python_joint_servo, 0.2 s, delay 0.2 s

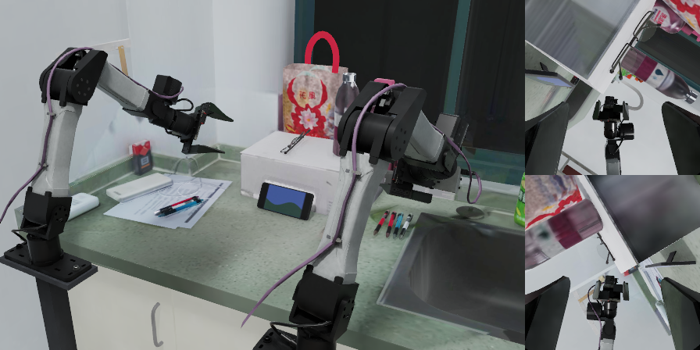R joints -11 115 79 1 -43 81, 521 -263 168, 71 56 -42, -50 -2 -86, 86. L joints 1 112 75 4 35 -90, 514 192 172, 69 -57 -45, 55 2 83, 86. Camera -618 -555 621, 81 45 -39, 48 -87 0
right.servo_j([-0.185, 2.009, 1.373, 0.019, -0.757, 1.420])
right.gripper.move(0.086)
left.servo_j([0.022, 1.955, 1.308, 0.067, 0.619, -1.580])
left.gripper.move(0.086)

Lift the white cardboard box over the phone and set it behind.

right.servo_j([-0.201, 1.963, 1.374, 0.013, -0.748, 1.405])
right.gripper.move(0.087)
left.servo_j([0.029, 1.930, 1.304, 0.103, 0.664, -1.566])
left.gripper.move(0.087)
